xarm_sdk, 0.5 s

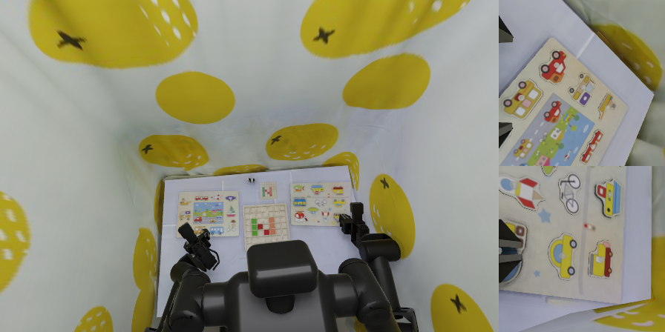R 293 -388 38, 58 0 -81, 1 -100 0, 7. L 239 306 91, 47 33 -82, 58 -82 0, 79. Camera 51 57 1249, 41 -1 -91, -7 -100 -2
right.set_servo_cartesian([293.1, -387.6, 37.6, 179.7, -35.4, 0.5])
right.set_gripper_position(57)
left.set_servo_cartesian([239.4, 305.6, 91.0, 179.9, -34.7, 35.1])
left.set_gripper_position(628)

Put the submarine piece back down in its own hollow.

right.set_servo_cartesian([293.9, -387.4, 35.2, 179.6, -35.8, 0.6])
right.set_gripper_position(13)
left.set_servo_cartesian([239.5, 305.5, 91.0, 180.0, -34.6, 35.1])
left.set_gripper_position(639)
